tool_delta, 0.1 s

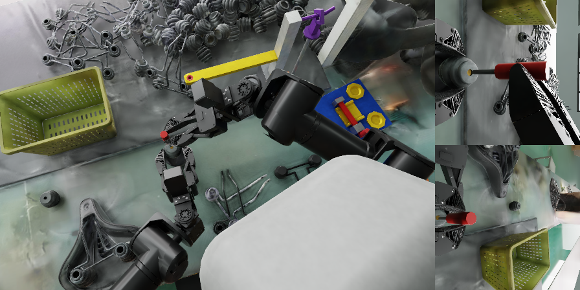R -129 709 235, -82 54 -19, -21 2 98, 19. L -131 817 234, -26 42 87, 96 0 28, 49. Camera 894, 0 96 29, 100 0 0

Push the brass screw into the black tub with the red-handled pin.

R500500503500500500481 L500500500500500500458
